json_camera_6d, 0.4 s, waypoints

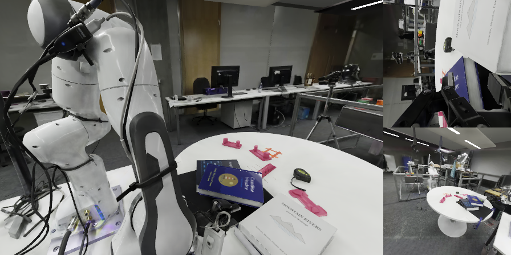R 135 273 500, 85 2 52, -13 97 18, 48. Camera 563, -3 -93 -36
{"arm": {"position": [0.135, 0.273, 0.500], "rotation": [0.503, 0.222, -0.835, -0.134, 0.975, 0.178], "gripper": 0.048}}

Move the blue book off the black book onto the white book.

{"arm": {"position": [0.107, 0.260, 0.648], "rotation": [0.780, 0.033, -0.625, -0.145, 0.981, -0.128], "gripper": 0.087}}
